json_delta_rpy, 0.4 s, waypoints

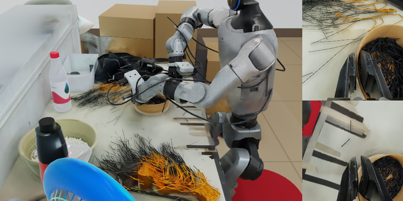R 179 -89 74, -1 43 -90, 96 26 11, 6. L 334 -114 40, 24 -75 -62, -90 -41 15, 6. Camera 367 914 612, -8 -87 -49, -100 9 0

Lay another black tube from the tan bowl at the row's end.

{"right": {"position": {"x": 33.7, "y": -23.2, "z": 0.9}, "rotation": {"roll": -8.8, "pitch": -2.7, "yaw": 28.1}, "grip": 0.06}, "left": {"position": {"x": 1.6, "y": 1.4, "z": 0.1}, "rotation": {"roll": 0.1, "pitch": -0.1, "yaw": 0.4}, "grip": 0.05}}
